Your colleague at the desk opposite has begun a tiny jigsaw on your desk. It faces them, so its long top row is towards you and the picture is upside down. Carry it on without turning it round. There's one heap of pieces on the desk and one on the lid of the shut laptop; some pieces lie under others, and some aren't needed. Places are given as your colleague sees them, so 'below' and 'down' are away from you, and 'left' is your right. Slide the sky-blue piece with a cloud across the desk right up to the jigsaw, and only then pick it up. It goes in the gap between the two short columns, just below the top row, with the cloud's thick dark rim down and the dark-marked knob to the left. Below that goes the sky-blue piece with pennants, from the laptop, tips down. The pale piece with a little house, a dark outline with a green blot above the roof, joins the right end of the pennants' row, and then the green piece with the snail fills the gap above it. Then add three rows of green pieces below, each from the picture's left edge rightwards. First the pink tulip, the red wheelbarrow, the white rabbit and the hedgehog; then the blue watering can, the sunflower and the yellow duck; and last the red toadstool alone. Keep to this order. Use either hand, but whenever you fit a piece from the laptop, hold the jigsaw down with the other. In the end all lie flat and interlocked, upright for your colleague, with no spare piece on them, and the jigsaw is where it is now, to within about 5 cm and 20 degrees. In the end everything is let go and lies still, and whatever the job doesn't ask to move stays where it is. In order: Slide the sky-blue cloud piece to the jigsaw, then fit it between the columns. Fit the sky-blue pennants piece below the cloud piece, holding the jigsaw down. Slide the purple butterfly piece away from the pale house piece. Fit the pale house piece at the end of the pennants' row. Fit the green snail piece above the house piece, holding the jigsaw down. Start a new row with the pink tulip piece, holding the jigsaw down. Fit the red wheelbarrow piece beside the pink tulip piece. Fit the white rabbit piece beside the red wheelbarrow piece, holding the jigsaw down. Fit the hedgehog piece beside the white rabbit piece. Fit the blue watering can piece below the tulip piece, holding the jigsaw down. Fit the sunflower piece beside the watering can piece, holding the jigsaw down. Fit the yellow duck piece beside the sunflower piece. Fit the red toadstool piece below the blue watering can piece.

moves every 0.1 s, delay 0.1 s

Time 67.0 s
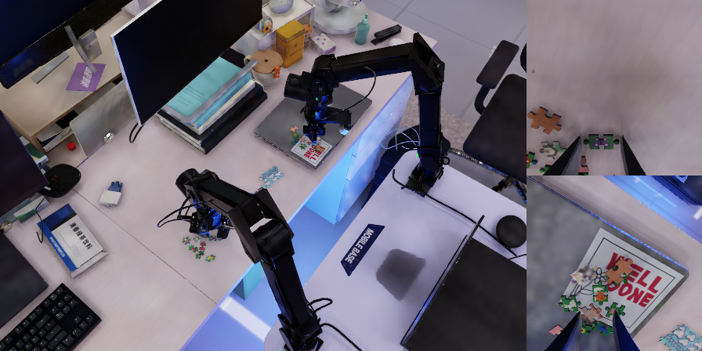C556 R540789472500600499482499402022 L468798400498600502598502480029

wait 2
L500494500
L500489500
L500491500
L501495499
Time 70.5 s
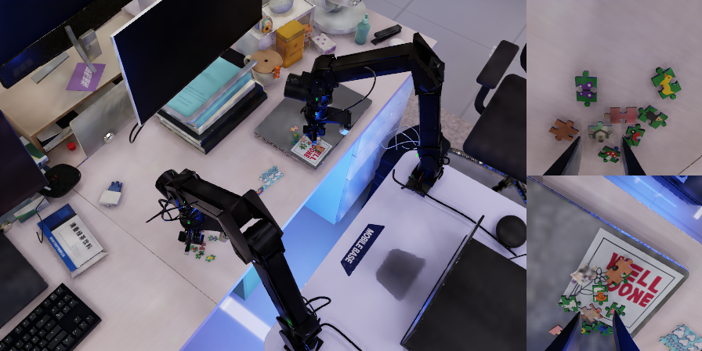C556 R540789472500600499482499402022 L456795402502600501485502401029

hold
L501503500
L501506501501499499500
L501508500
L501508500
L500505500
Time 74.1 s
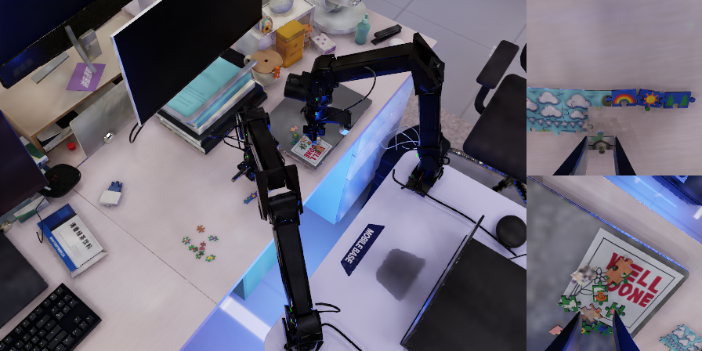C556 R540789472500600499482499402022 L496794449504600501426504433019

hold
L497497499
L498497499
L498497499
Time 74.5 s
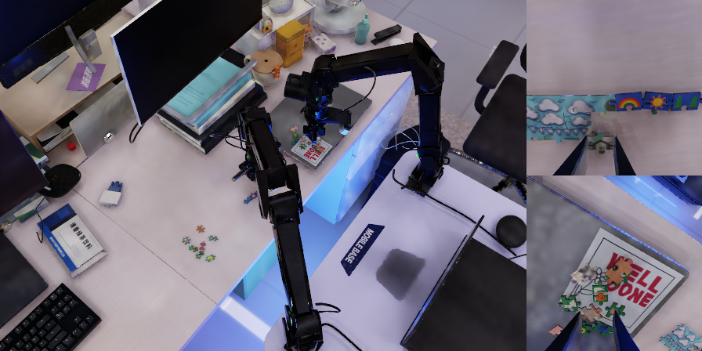C556 R540789472500600499482499402022 L496795449504600500424503435019

L498497499
L499498499
hold
hold
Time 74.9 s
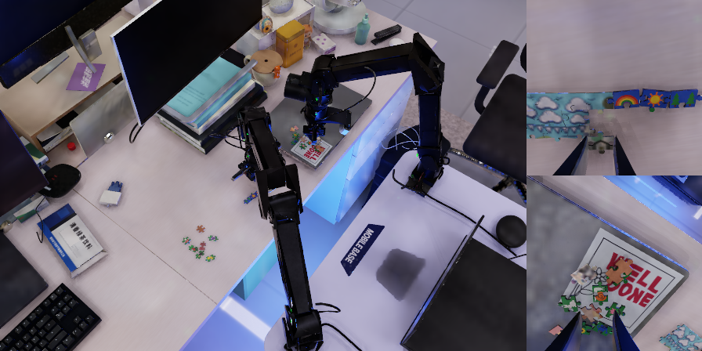C556 R540789472500600499482499402022 L495795449503600500424503436019

hold
L500501500500500499507
L501503499
L501504499
L502504499
L502502501
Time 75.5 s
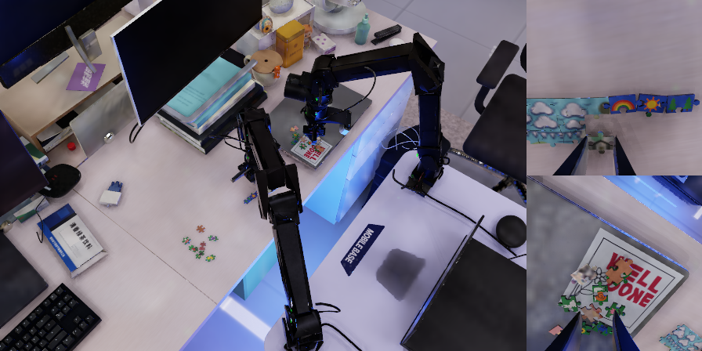C556 R540789472500600499482499402022 L495796448504600499424502436019

hold
hold
hold
hold
hold
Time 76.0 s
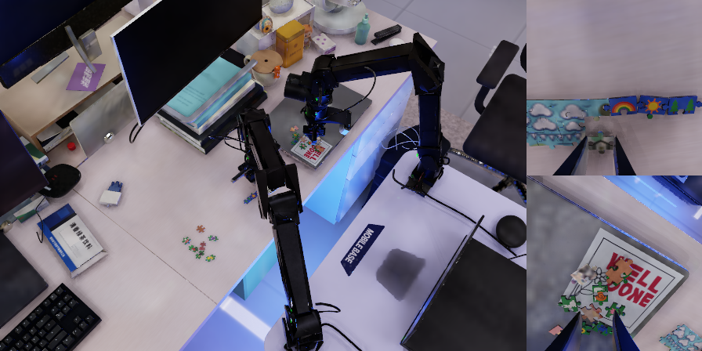C556 R540789472500600499482499402022 L495797448504600499424502436019

hold
hold
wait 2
L500500500499499500500
L500500501
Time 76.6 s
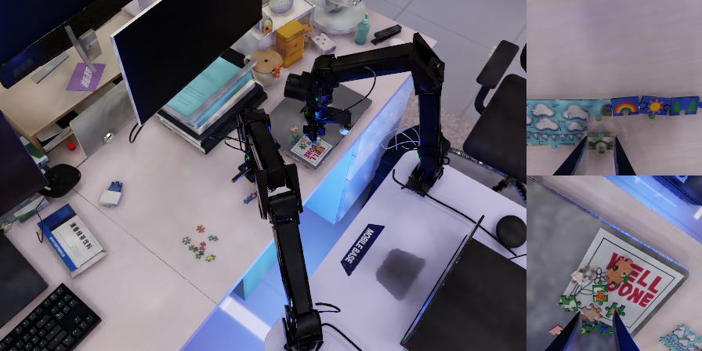C556 R540789472500600499482499402022 L496796449504600500424503436019

hold
L500503499
L500504499
L500502500
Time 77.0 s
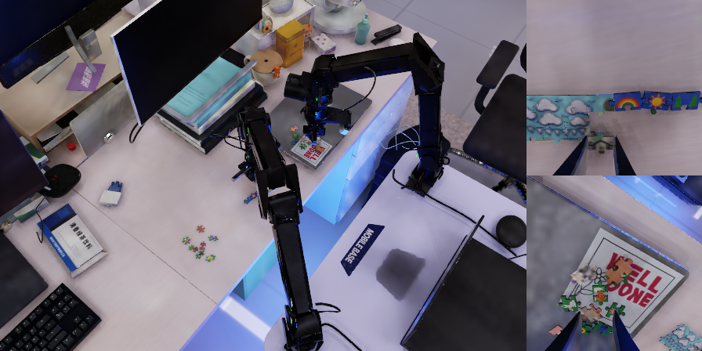C556 R540789472500600499482499402022 L496796449504600500424503436019

hold
hold
hold
hold
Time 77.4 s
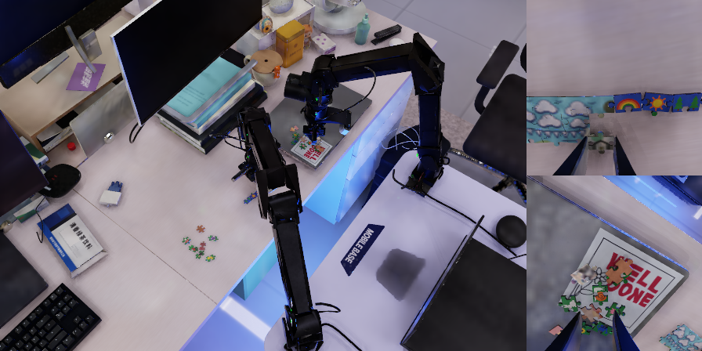C556 R540789472500600499482499402022 L496796449504600499424503435019

hold
hold
L500501499500499500500
L500501498
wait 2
L499498501
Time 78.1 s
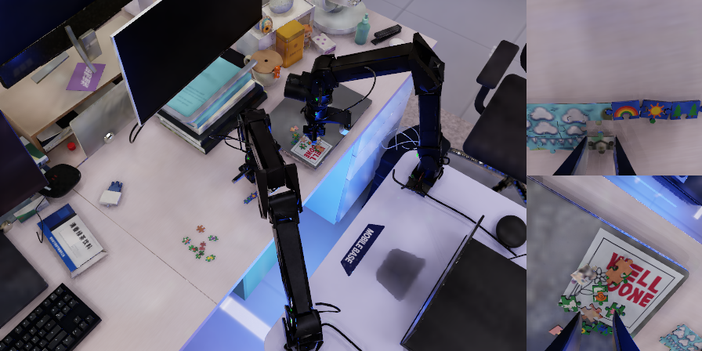C556 R540789472500600499482499402022 L496797448505600498424502435019

L499497501
L499497501
L499498500
L499498500
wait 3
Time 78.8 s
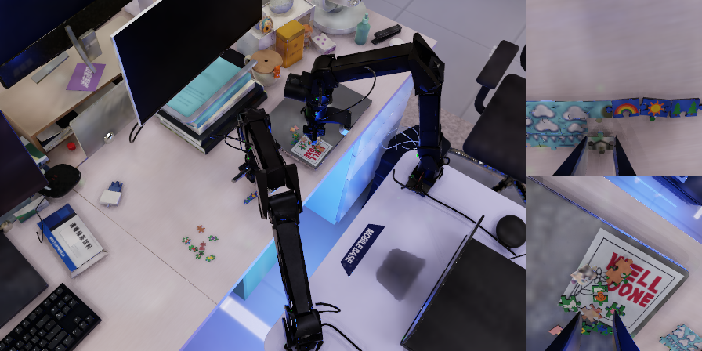C556 R540789472500600499482499402022 L496797449505600499424503435019

L500500501
L499500501
L499500501
hold
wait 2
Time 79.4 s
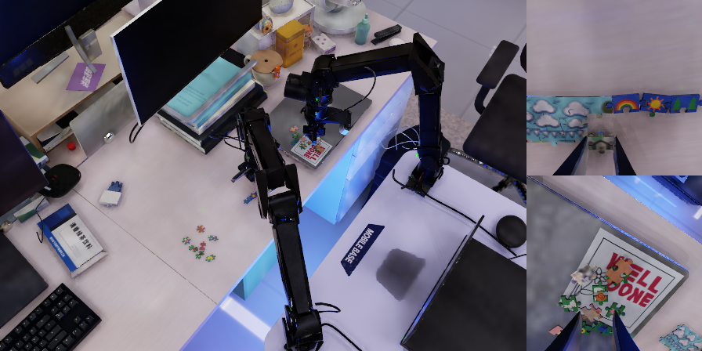C556 R540789472500600499482499402022 L495796449504600500424503435019

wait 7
L501500500
L501500499
hold
hold
hold
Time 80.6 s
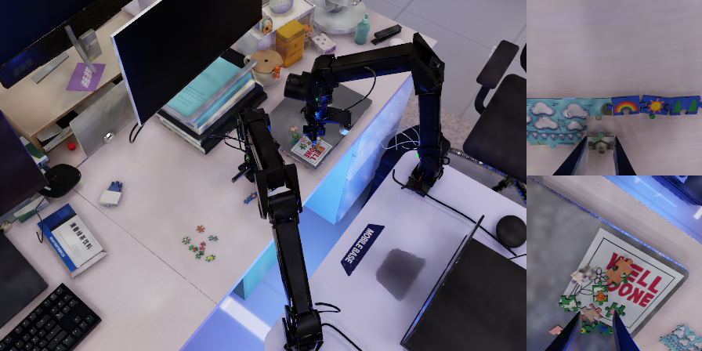C556 R540789472500600499482499402022 L495797449504600499424503435019

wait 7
L500499501
L500499502
hold
hold
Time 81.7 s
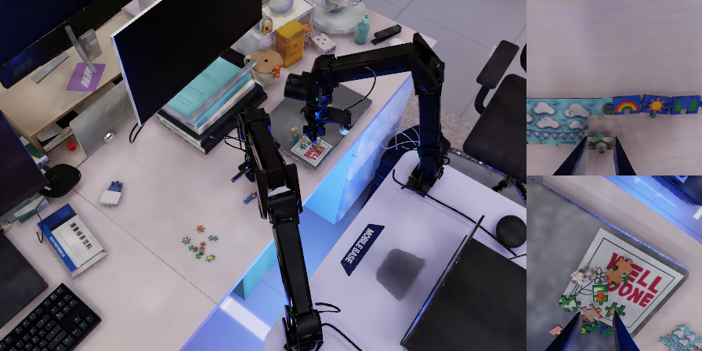C556 R540789472500600499482499402022 L496796449504600500424503435019

L500502499
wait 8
L500501498500501500500
hold
hold
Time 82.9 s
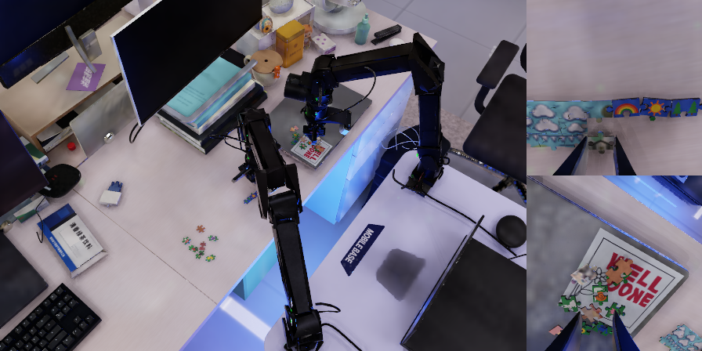C556 R540789472500600499482499402022 L496797448505600498424502435019

L499497502
L499497502
L499497502
L499498501
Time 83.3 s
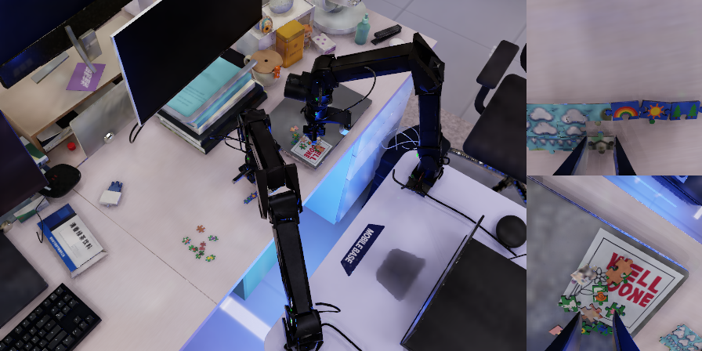C556 R540789472500600499482499402022 L496797448505600498424502435019

hold
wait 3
L500499501
L500499502500501500500
L500499502
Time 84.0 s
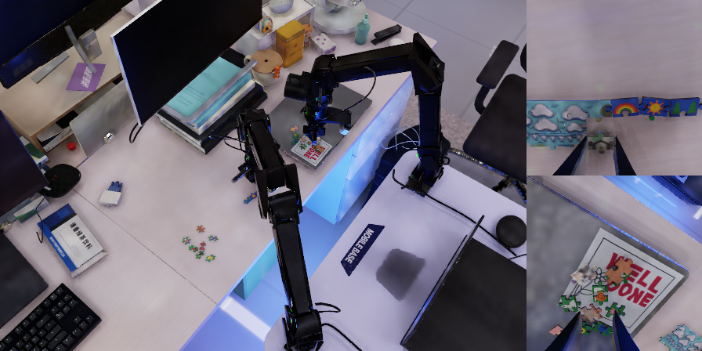C556 R540789472500600499482499402022 L496796449504600499424503435019

hold
L501502499
L501503499
L501503499
L501502499
L500502499
L500502500
hold
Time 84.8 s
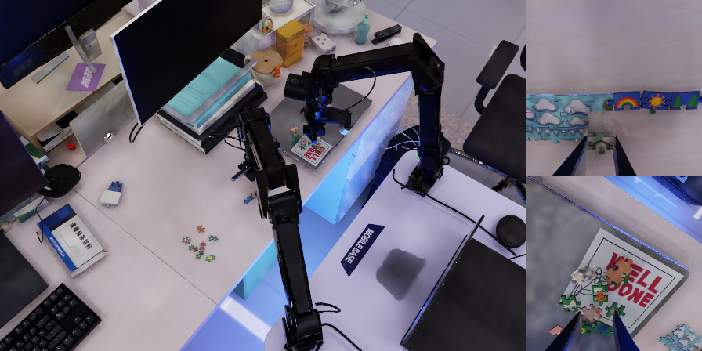C556 R540789472500600499482499402022 L495796449504600500424503436019

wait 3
L501501499
L501501499
hold
hold
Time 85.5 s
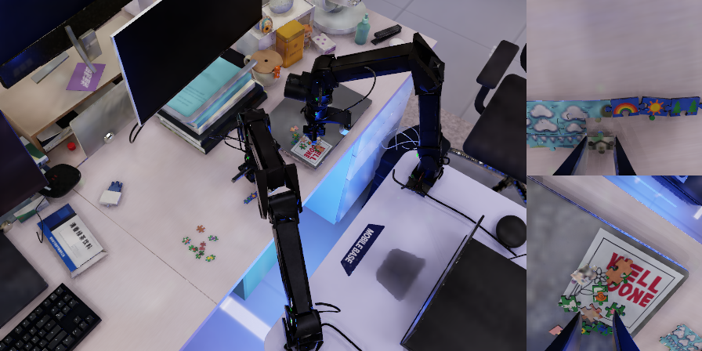C556 R540789472500600499482499402022 L496797449505600499424503436019

hold
hold
hold
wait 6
L500500500500500500514
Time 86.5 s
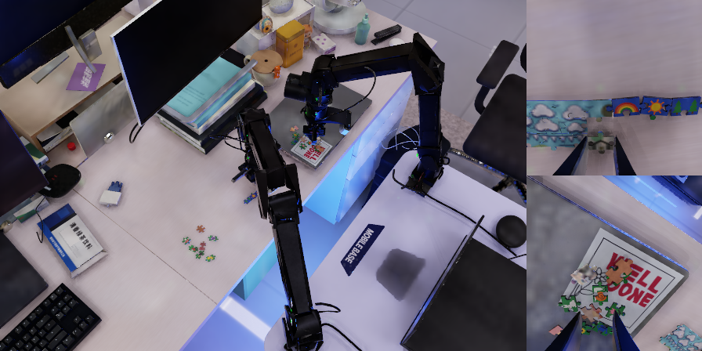C556 R540789472500600499482499402022 L496797449504600499424503436019

hold
L500500500500500500496
L500500500500500500491
L500500500500500500495
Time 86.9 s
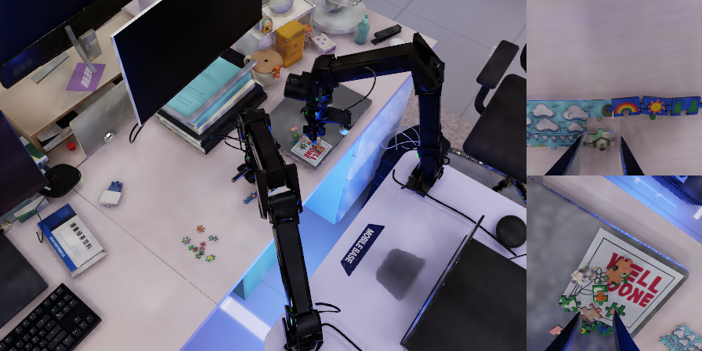C556 R540789472500600499482499402022 L496797449504600499424503436025

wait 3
L500495500
L500490500
L500491500
L500495499
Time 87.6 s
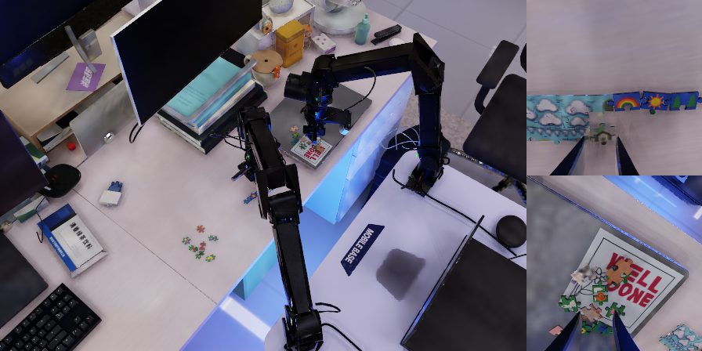C556 R540789472500600499482499402022 L496795449504600500423503436022

hold
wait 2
L501499502501485499509
L502498504503470498509
L503498506504460497505
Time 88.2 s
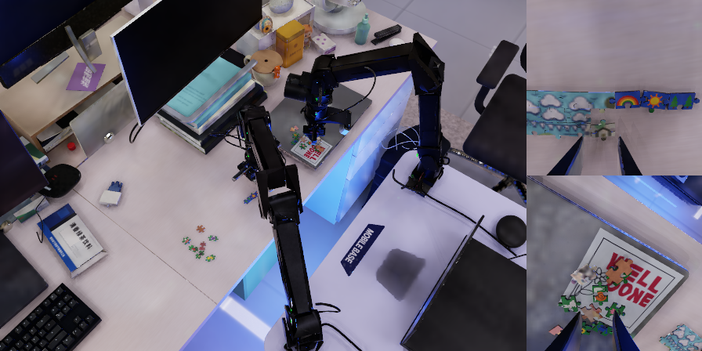C556 R540789472500600499482499402022 L496794449504600500430503429028

L503498508505458497500
L503499509505457497500
L503499509505457497500
L502501506504472498500
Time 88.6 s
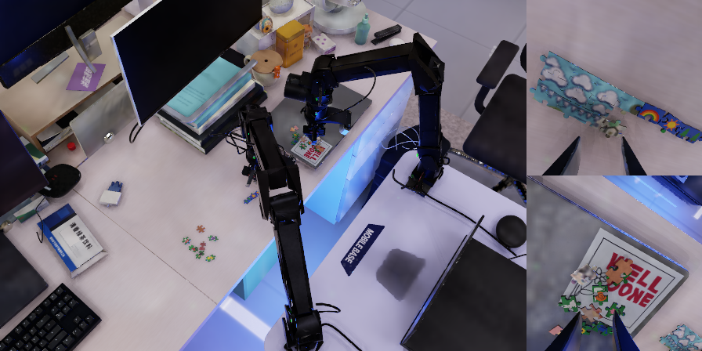C556 R540789472500600499482499402022 L496794450504600507473508404030

L501503503502487499500
L500504502501496500500
L500504502
L499504501
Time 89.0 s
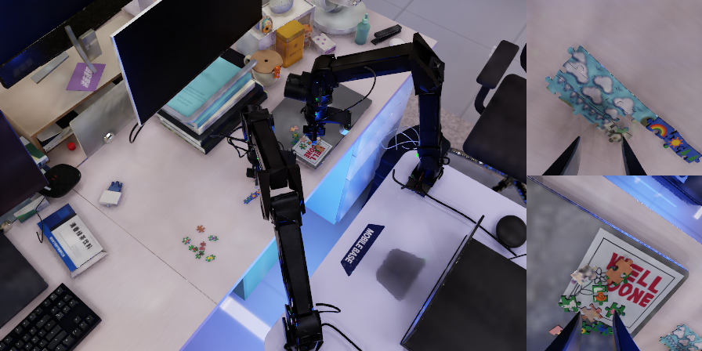C556 R540789472500600499482499402022 L496794450503600510490510401030

L499504501
L499502501
L499501502
hold
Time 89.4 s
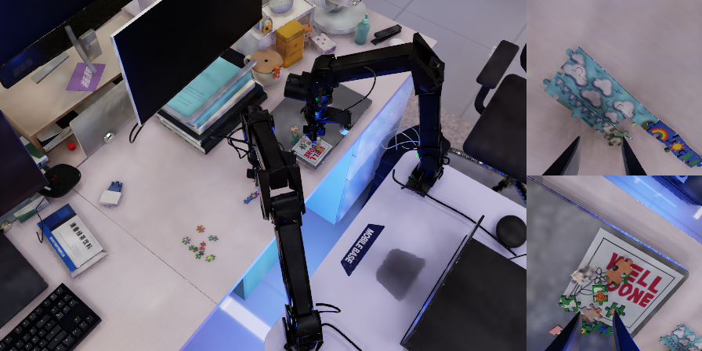C556 R540789472500600499482499402022 L496795450503599510491510401030

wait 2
L500502502
L500504502
L500505501
L500505500
L500504499
L501504498
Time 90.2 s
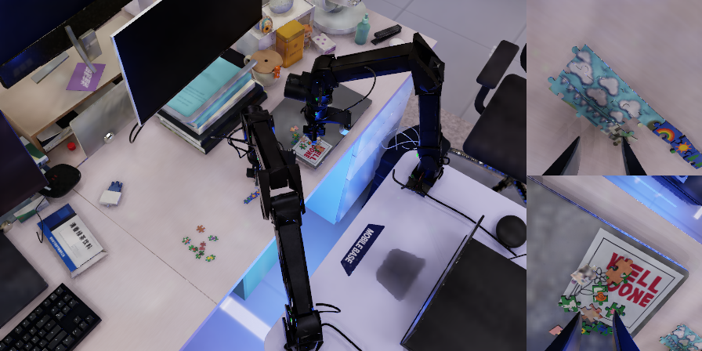C556 R540789472500600499482499402022 L496795451502599511491511401030

L501503498
L501503499
L500502499
L500502499
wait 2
L500502499
hold
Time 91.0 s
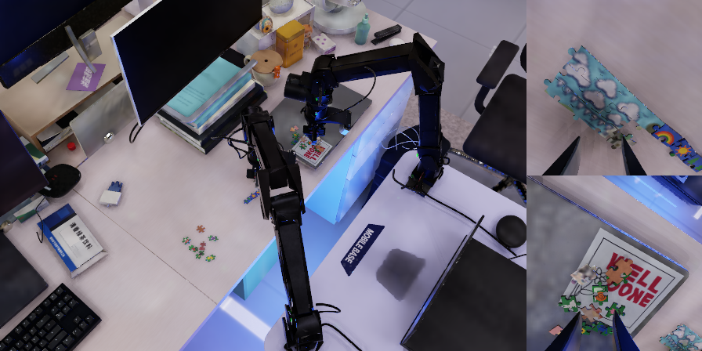C556 R540789472500600499482499402022 L496796451502599510491511401030

hold
hold
hold
hold
hold
L500501500
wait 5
L500501500
hold
hold
hold
hold
L500501500501500500495
L500500500501500500495
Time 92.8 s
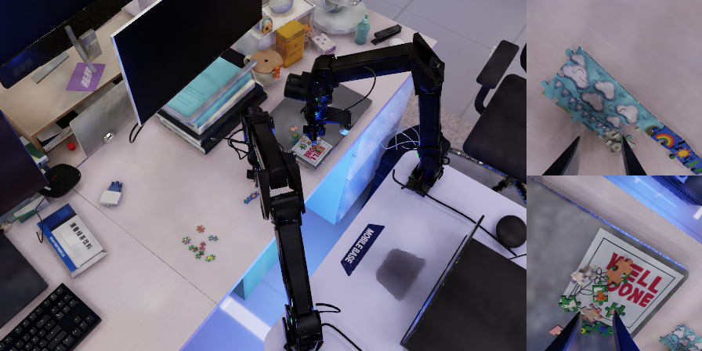C556 R540789472500600499482499402022 L496797450502599510491511401030

L500500501
L500500502
L500500502
L500500502
L500498502
L500495502
L500490502
L501485502
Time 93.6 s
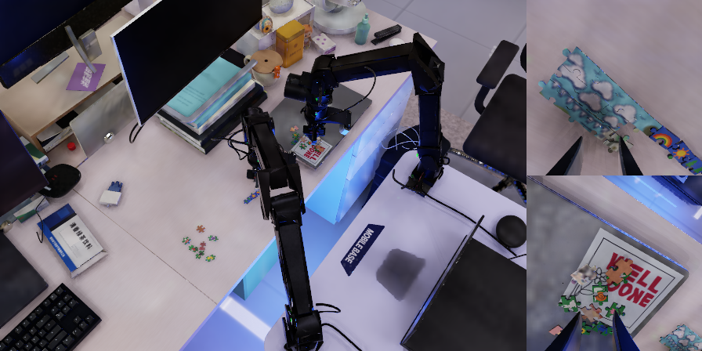C556 R540789472500600499482499402022 L496796450502599511491511401026

L501488500
L501493498
L501496498
L501495499
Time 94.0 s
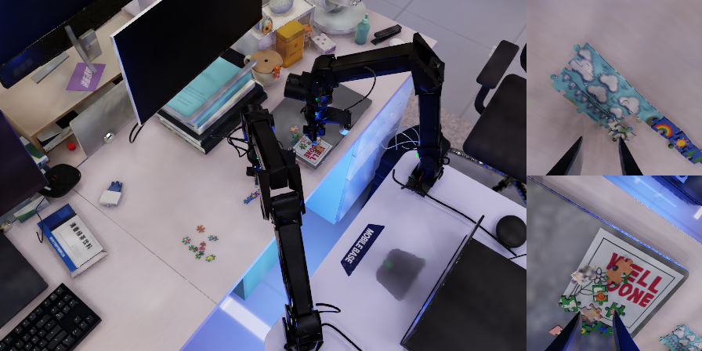C556 R540789472500600499482499402022 L496794451502599511491511401026

L501495499
L501495499
L501496499
L501497500
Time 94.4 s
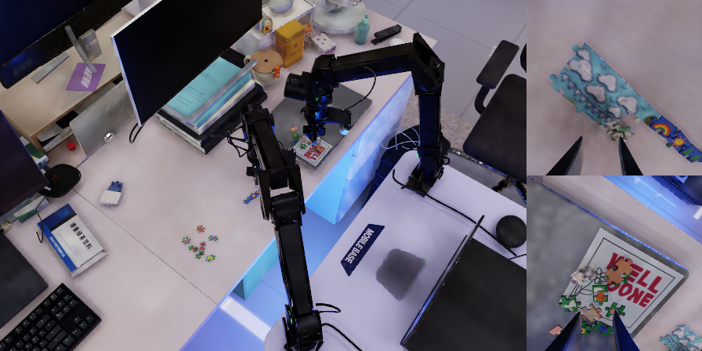C556 R540789472500600499482499402022 L496794451502599510491511401026

L501497500
L501498500
L500498500
hold
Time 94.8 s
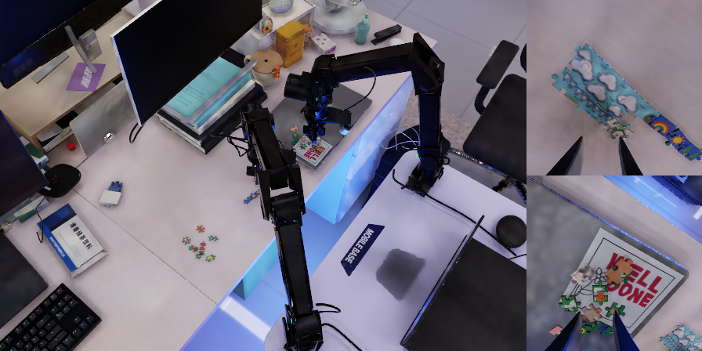C556 R540789472500600499482499402022 L496793451502599511491511401026

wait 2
L499501502499491499509
L498501504499482499509
L498505503499485499505
L499509499498492500500
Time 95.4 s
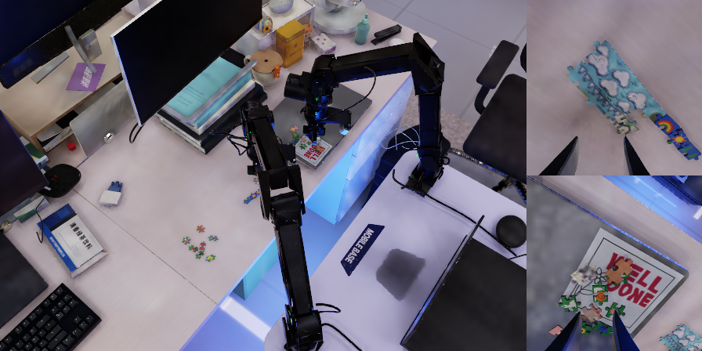C556 R540789472500600499482499402022 L496792452502599512503512401034

L499509499498497501500
L498509499
L498509499
L498508499
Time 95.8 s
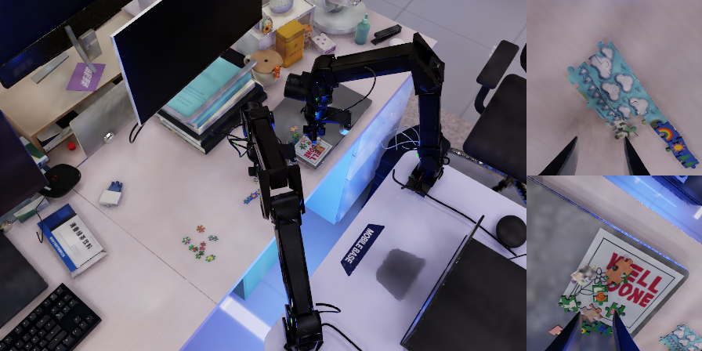C556 R540789472500600499482499402022 L496793451502599511507511401034

L498507499
L498506499
L498506500
L498505500
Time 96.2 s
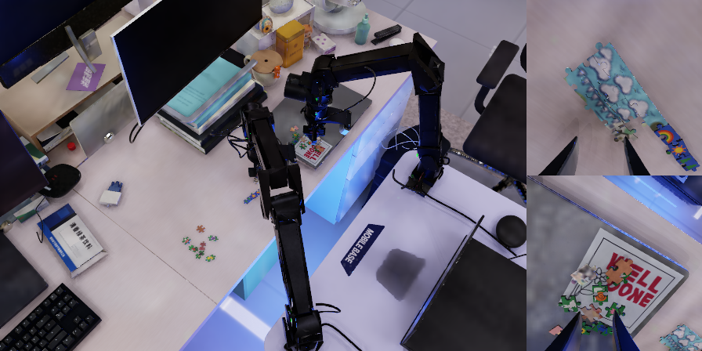C556 R540789472500600499482499402022 L496794451502599511507511401034

L498505500
L499503500
hold
hold
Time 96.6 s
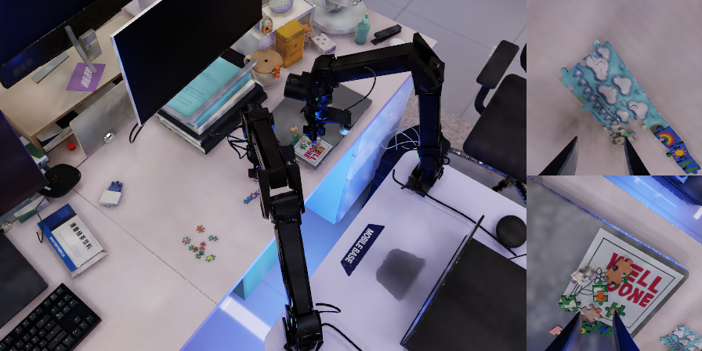C556 R540789472500600499482499402022 L496795451501599510507510401034

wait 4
L500502500
L500504500
L500504499
L501504498
L501502498
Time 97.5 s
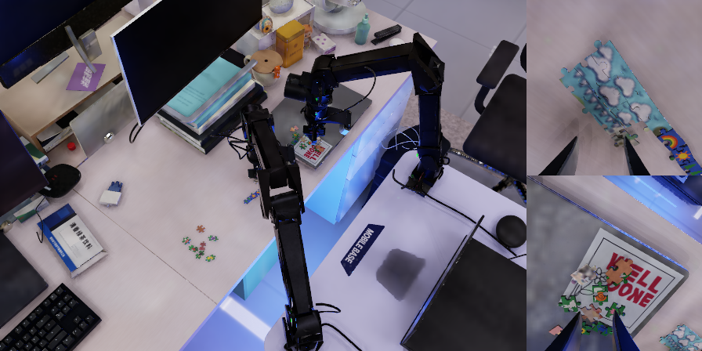C556 R540789472500600499482499402022 L496796451501599510507510401034

hold
hold
hold
L500500499500501500496
hold
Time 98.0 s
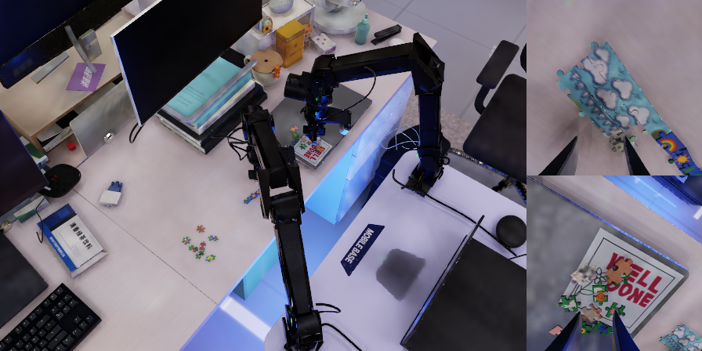C556 R540789472500600499482499402022 L496796451501599510507510401034

hold
hold
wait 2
L500497501
L500495501
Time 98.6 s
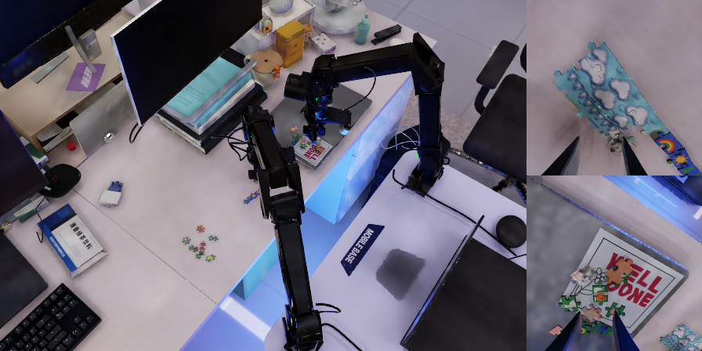C556 R540789472500600499482499402022 L496797451501600510507510401031

L500489500
L500486499
L500489499
L500493499
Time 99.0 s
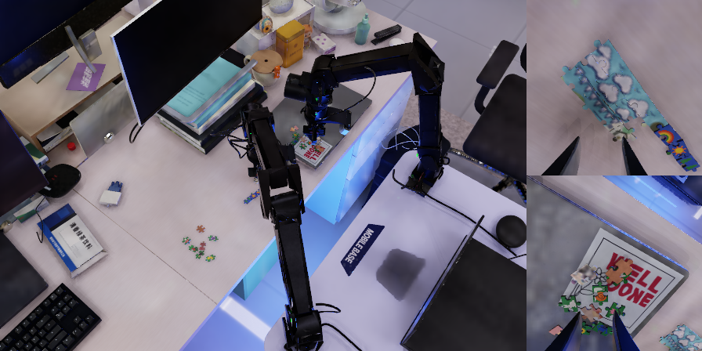C556 R540789472500600499482499402022 L496794451501599510507510401031

L501497499
L501497499
L500497499
L500498500
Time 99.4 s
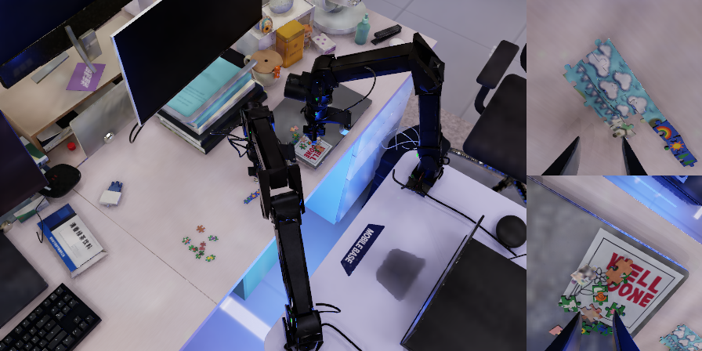C556 R540789472500600499482499402022 L496793451501600510507510401031

hold
hold
hold
hold
R500501500 L500498498500495496469
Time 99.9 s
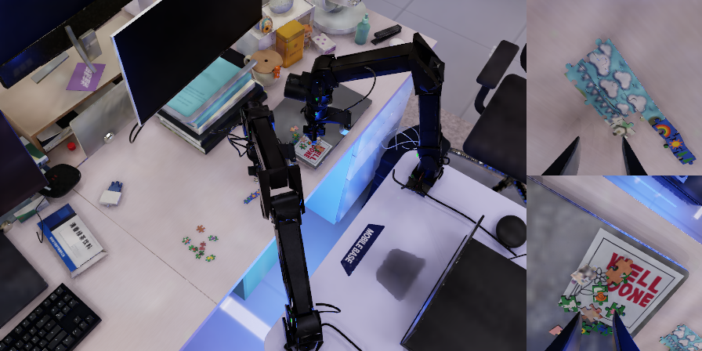C556 R540789472500600499482499402022 L496793451501600510507510401031

L499496496500490492469
R499511500 L497495489502480484482
R499520500 L493495483503472478500
R499517500 L491497478508464473500
